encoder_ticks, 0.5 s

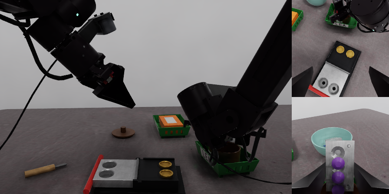R joints 37 94 31 27 64 34, 348 -236 89, 82 -50 -28, -53 -85 -1, 40. L joints -42 80 67 -38 18 22, 247 19 193, 24 -64 -73, -94 -35 1, 83. Camera -224 4 307, 97 -7 -23, -7 -100 0
2465,3122,2400,2355,2771,2440,40,1572,2953,2813,1620,2253,2295,83

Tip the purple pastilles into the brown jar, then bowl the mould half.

2497,3341,2319,3010,2855,2116,28,1572,2953,2813,1620,2253,2295,83
